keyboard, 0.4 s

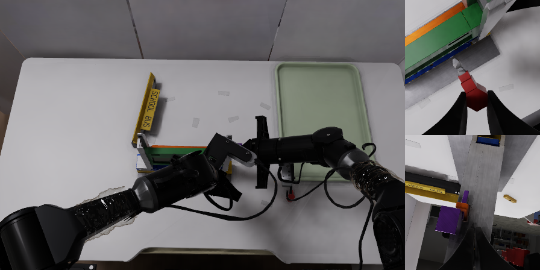R 85 779 263, -78 60 14, -3 18 -98, 0. L 23 764 200, 14 97 22, 85 0 -52, 16. Camera 929, 1 93 37, 100 -1 0

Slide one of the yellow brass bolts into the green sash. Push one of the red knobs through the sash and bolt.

L> d6 f3 w3 x16
